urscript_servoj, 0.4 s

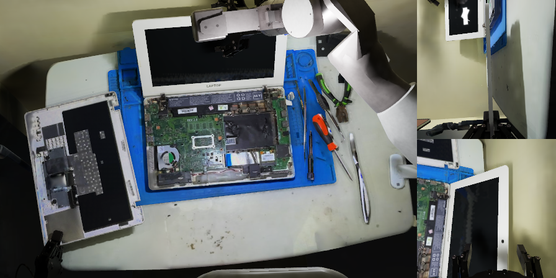R joints 53 27 -50 -79 -13 25 62, 562 -40 203, 35 49 -80, 92 -1 40, 69. L joints 43 11 -21 -80 99 -36 52, 239 315 39, 93 -35 -11, -12 -2 -99, 5. Camera 99 38 1147, 26 -3 -97, -12 -99 0
servoj([0.9203, 0.4677, -0.8771, -1.3810, -0.2347, 0.4329, 1.0896]) # right
rq_move(4) # right
servoj([0.7463, 0.2006, -0.3617, -1.3886, 1.7230, -0.6312, 0.9035]) # left
rq_move(237) # left

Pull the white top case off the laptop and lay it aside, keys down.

rq_move(0) # right
servoj([0.8366, 0.1190, -0.4811, -1.6681, 1.4439, -0.8038, 0.3376]) # left
rq_move(137) # left
